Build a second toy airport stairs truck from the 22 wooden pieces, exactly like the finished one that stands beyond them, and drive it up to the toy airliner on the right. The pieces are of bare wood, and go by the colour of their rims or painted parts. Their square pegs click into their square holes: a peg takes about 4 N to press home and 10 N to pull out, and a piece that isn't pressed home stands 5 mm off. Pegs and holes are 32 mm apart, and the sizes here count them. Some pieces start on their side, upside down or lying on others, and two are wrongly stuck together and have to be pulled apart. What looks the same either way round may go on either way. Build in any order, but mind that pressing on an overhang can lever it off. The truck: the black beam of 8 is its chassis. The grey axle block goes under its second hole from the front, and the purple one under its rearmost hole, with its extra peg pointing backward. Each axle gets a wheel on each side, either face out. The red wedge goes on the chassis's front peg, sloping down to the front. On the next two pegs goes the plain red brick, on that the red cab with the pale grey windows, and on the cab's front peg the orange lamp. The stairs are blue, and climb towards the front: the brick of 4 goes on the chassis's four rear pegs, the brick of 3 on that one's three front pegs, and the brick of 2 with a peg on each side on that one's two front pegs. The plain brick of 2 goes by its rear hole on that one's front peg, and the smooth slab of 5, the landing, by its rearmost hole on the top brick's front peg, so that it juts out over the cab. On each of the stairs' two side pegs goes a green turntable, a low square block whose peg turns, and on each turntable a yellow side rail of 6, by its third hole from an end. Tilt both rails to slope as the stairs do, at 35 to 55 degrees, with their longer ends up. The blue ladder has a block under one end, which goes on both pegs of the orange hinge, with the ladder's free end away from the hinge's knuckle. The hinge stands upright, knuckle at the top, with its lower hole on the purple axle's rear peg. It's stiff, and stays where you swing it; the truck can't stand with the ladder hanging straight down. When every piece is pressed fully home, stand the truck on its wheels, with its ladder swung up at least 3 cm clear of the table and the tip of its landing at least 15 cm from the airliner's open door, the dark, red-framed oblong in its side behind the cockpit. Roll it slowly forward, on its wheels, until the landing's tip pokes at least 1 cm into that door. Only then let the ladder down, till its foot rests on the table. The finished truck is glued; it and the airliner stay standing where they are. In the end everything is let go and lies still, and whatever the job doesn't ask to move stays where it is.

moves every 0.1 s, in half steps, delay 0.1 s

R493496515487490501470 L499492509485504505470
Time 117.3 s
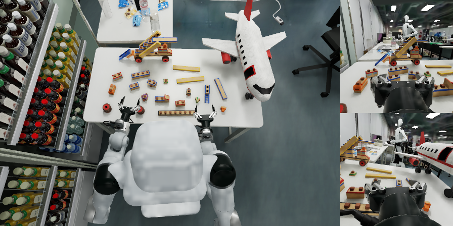C571 R549775358503524597599486500090e564753197 L440776370515524596599497485090e411764210

R484492528476482501470 L498484518471508508470
R483468549477478499479e588550592 L497452531472508510478
R477468554477478502495e669526640 L496448536472508510494e285418661
R478466560478478500500 L511452519472514513500
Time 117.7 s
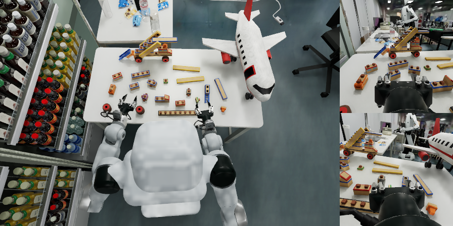C571 R545774365489544589598492516061e582755215 L440772374518545588598496481061e393759228

R472472558476474497500 L518466497466514516500e301314676
R470482557472472496500e714350733 L522480474462514518500e357318656
R474482562468472494500e659334723 L519492460464514519500e407334630
R473482549468476491500e604336700 L519498455466512519500e445360607
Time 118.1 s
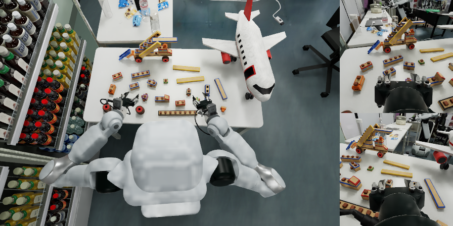C571 R537771374473558576594499534061e618738250 L445770369521567571596498473061e365733256

R470480535472480489500e554356668 L521500459470512517500
R470492495474486485500 L525500461470514514500
R475504465471488482500 L519502462470512514500
R488502471483492486500e504418560 L505500482484506511500
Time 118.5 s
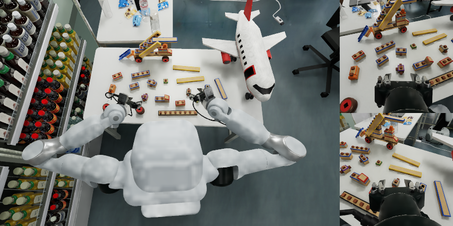C571 R530770374470574560590501544061e628714279 L450772359520584551594499465061e359711273

R492504469483492486500e500418552 L506498487487506509500
R489506465483492486500 L511506476481508507500e510424547
R492504469484492488500 L510502480483508508500e514416549
R493502481491496492500 L503500492490504505500
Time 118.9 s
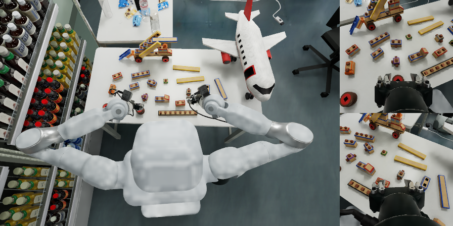C571 R528771366474584548587500549061e628699289 L452773355518590540592499461061e360698282

R497502486493496493500
R492504483491496496500
R497502486492496495500 Le503474507
R498502489492496495500 Le505468508
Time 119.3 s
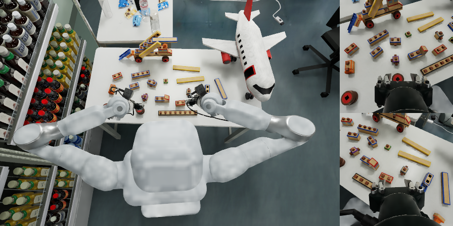C571 R527772363476587542586499551061e626692294 L453773355518591538592499460061e361693285

R498502489492498495500 L496498502
R498502489493498496500
R498504489493496496500
R497504493495498497500 Le506468506
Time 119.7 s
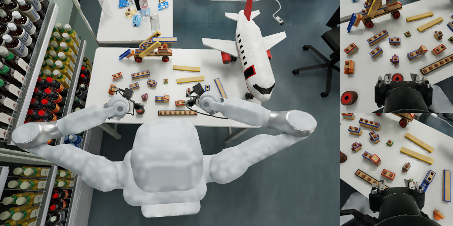C571 R526772361477590537585500553061e624686297 L452772355517591539592500460061e361690285

R500500500 Le506468506
hold
hold
hold
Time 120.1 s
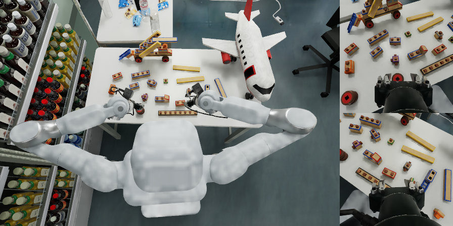C571 R526772360478591536585500553061e623684299 L452772355517591539592500460061e362687285

hold
hold
hold
hold
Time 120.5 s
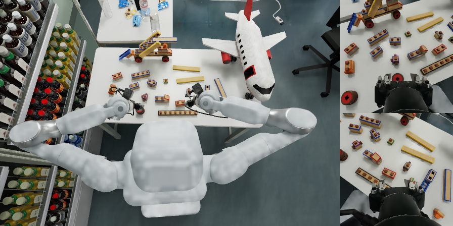C571 R526772360478591536585500553061e623684299 L452772355517591539592500460061e362686285

hold
hold
L507504507501516498487
L516510512502532497487
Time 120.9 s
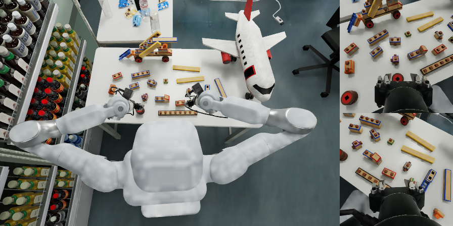C571 R526772360478591536585500553061e623684299 L453772355519590539591499458059e362685286

L514516519500534496491
L511518524501534498500
L514520526504534498500
L519522526505534496500
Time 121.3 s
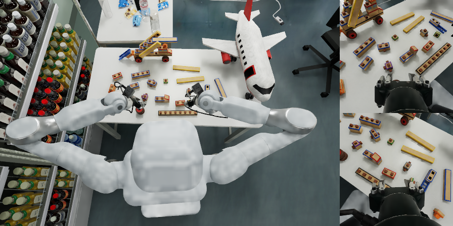C571 R526772360478591536585500553061e623684299 L459775360533588533574498433049e364677288

L522524526504534493500e519478526
L523522527507534493500e524468532
L517522530508534495500
L519522529509534494500
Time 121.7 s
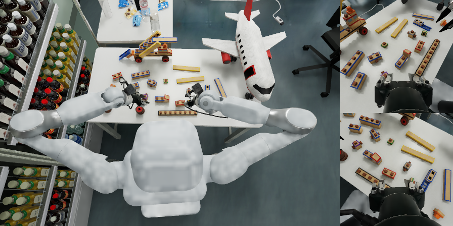C571 R526772360478591536585500553061e623684299 L464778364545585528556498417049e367674292

L522524528507534493500
L523526524504534491500e527502543
L523526527502532489500
L519528529502532489500
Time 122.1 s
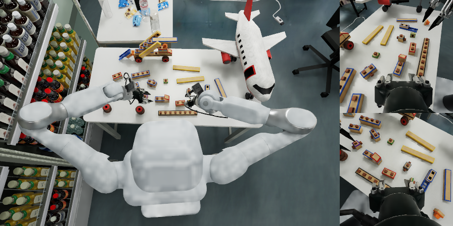C571 R526772360478591536585500553061e623684299 L471783370558579517529499404049e373675301

L523528527501532487500
L520526525503528488500
L513520518503518492500
L511518509500510496500
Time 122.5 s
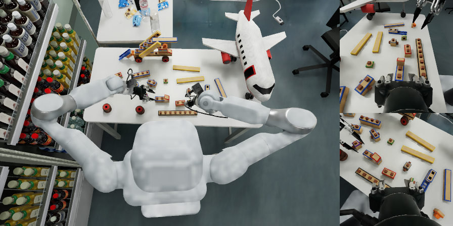C571 R526772360478591536585500553061e623684299 L476787373567574506510499401049e378679309

L514516504500508496500
L515514503500506496500
L512512503501504498500
L511512502501504498500
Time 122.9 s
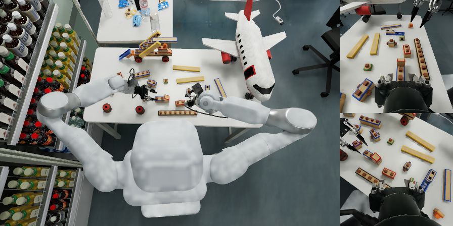C571 R526772360478591536585500553061e623684299 L478790374569572503504500400049e381682312

L512510500500506496500e505520508
L512512500499506497500e503522507
L511508502
L506502502
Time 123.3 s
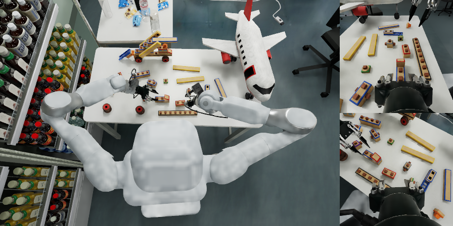C571 R526772360478591536585500553061e623684299 L480792374570571500501500400049e382685314

hold
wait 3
L514514500
L527526498502502501500
L522522495
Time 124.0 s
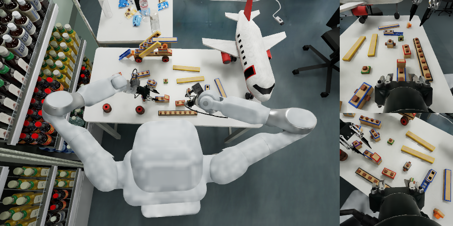C571 R526772360478591536585500553061e623684299 L483794374570572500500500400049e383686315

L517518499
L518518505
L522518500
L517514499
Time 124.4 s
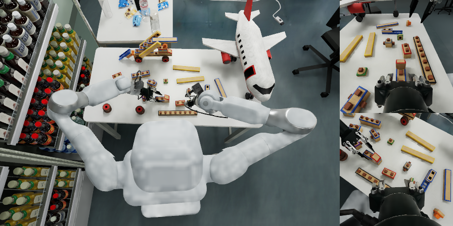C571 R526772360478591536585500553061e623684299 L486797374570572500500500400049e386688318

L514512500
L513510501
L513510501
L512510500
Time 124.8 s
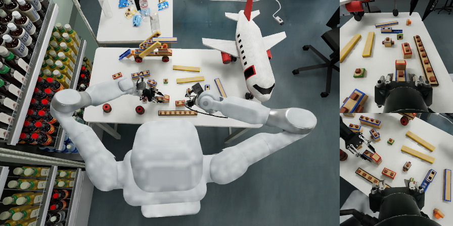C571 R526772360478591536585500553061e623684299 L489800374570572500500500400049e388690320

L512508500
L507504500498500499460
L503500502500500500460
L502498501500500500463
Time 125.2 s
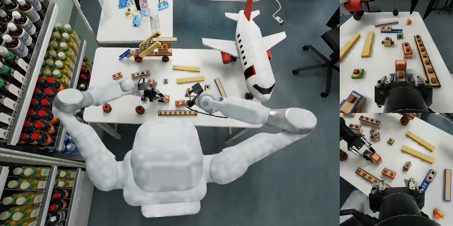C571 R526772360478591536585500553061e623684299 L490802374570572500500500400031e389691321

L502498501500500500470
L502498501500500500470
L502498501500500500470
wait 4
R494494501501484506485 L500482500499502497490
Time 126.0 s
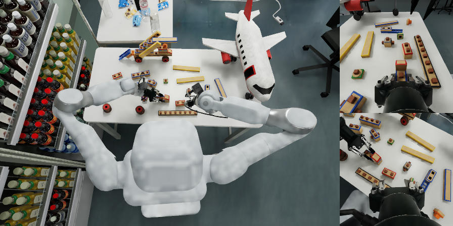C571 R526772360478591536585500553061e623683298 L490801374570572500500500400031e389690320

R486488503501470513485 L500462500498504496490
R495484508504470512490 L502440497499510490490
R493484507505474510500 L505428489498514484490
R493488503502482508500e504480483 L501442491498512489490
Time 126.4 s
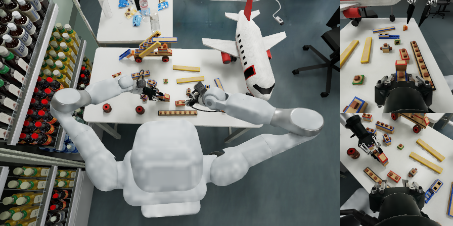C571 R522769360463587532572505569046e624674294 L491793372573568494494498400031e387688319

R490486505503482509500e500482488 L502446482498510489490
R486480507505476510500 L506442468497512486490e475506479
R487482506505480510500 L504446467497512486490e475510479
R484480511507478514500 L506470483498506492490
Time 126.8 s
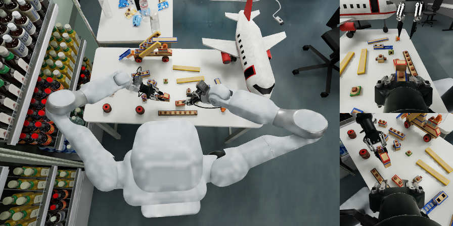C571 R518765361451583527558508581046e624671292 L491780366578561485484497401031e384687316

R477478506508470517500e496480500 L503492495
R477478509510470518500e491476506
R479480510511470516500
R473486509513472518500
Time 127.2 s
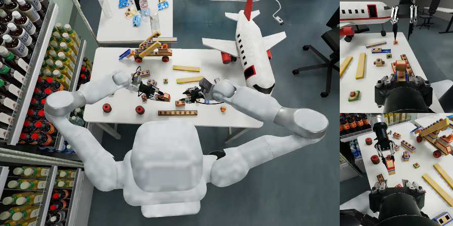C571 R512760362435573519537508593046e623670292 L492779366579560484483497402031e383688316

R472494510511474516500
R482500505506484509500
R488506507504492505500
R483510501504492505500
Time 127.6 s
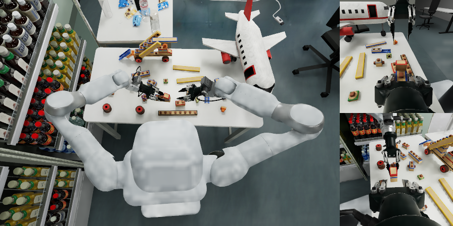C571 R508759364426566515524505597046e622670296 L492779366579560484483496402031e383688315

R486514500502494504500
R487510501502496504500
R489508502502496504500
R489510502503494502500
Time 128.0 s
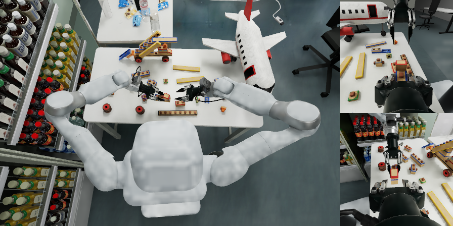C571 R505761364424564514521504598046e620670299 L492779366579560484483496402031e383688315

R487510501503494502500
R491506499e499512509
R498504499e502512501
hold
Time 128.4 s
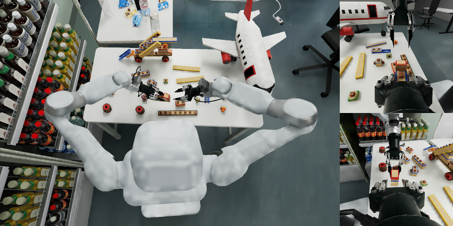C571 R503762364423563512518502598046e619671302 L492779366579560484483496402031e383688315

hold
hold
R482514505
R469524508
R472518503
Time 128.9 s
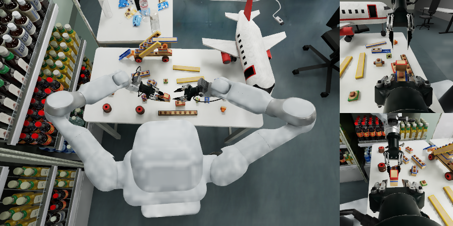C571 R501764365423563513518502598046e618672303 L492779366579560484483496402031e383688315

R479516503
R478516505
R478516500
R481512500
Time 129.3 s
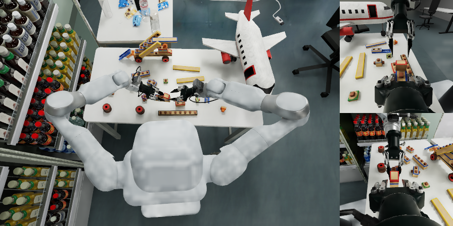C571 R496768366423563513518502598046e614672309 L492779366579560484483496402031e383688315

R484510502
R486510500
R487510501
R486510500
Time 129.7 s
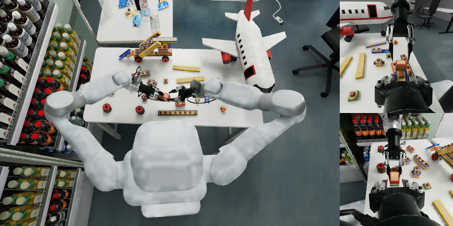C571 R494770366423563513518502598046e613673312 L492779366579560484483496402031e383688315

R487508501
R493504500499500502460e500510504
R497500501499500502460e503510499
R499500502498500499465
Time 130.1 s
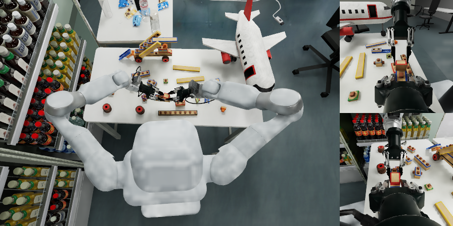C571 R492771366423562512518503598033e611674313 L492779366579560484483496402031e383688315

R500500500500500500470
R500500500500500500470
R500500500500500500470
hold
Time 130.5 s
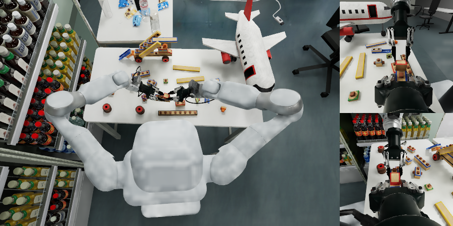C571 R492771366423562512518503598031e612674313 L492779366579560484483497401031e383688315

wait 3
R498494503 L499506497
R495490504502500501490 L497512493499502502490
R493484507500500504490 L495516492
R489480510497500505490 L495520490498502503490
R488476511507500504490 L493522488
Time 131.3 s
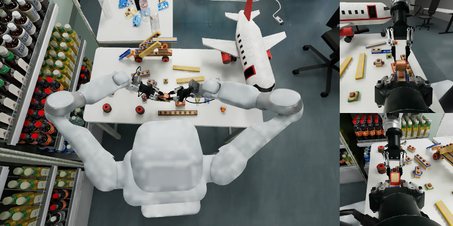C571 R492771366423563511518506598031e612674313 L492779366579559484483497402031e383688316

R485472512519498503490 L491526487497500505490
R486470510508498505490 L491526485497502505490
R487470509492502509490 L492526483497502505490
R489474510500500504490 L495524490
